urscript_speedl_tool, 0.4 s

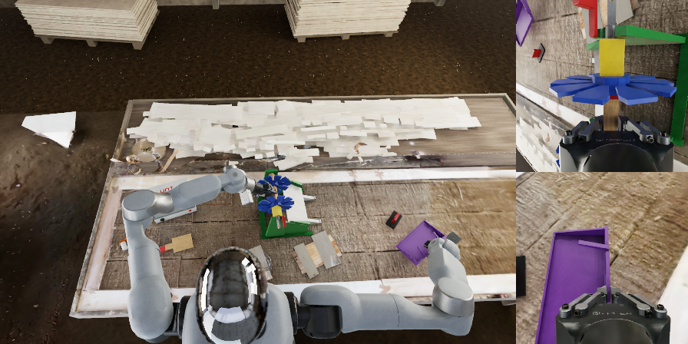R 821 1317 435, 40 87 29, 61 -1 -80, 6. L 96 1203 660, 62 75 21, -76 65 -8, 22. Camera 1412, 1 84 55, 100 -2 0

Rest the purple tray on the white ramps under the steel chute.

speedl(in_tool([-0.021, -0.106, -0.048, 0.17, -0.03, -0.19]), a=5) # right
rq_move(255) # right
speedl(in_tool([-0.001, -0.001, -0.001, -0.01, 0.00, 0.00]), a=5) # left
rq_move(148) # left
